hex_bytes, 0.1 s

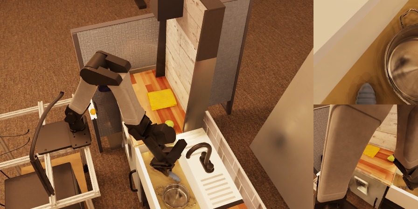R 41 1069 637, 53 78 -33, -53 0 -85, 18. Camera 990, 0 73 68, 100 0 0

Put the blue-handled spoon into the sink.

800800800800800800FFF
